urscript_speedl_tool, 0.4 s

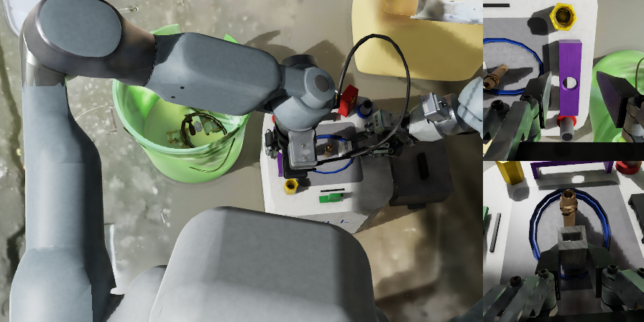R 218 1186 430, -76 65 -7, -8 0 100, 22. L 88 1123 394, -1 100 4, -100 -1 -9, 42. Camera 1450, 0 95 32, 100 0 0

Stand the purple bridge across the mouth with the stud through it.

speedl(in_tool([0.011, 0.001, -0.011, 0.00, 0.00, 0.00]), a=5) # right
rq_move(255) # right
speedl(in_tool([0.000, 0.000, 0.000, 0.00, 0.00, 0.00]), a=5) # left
rq_move(152) # left
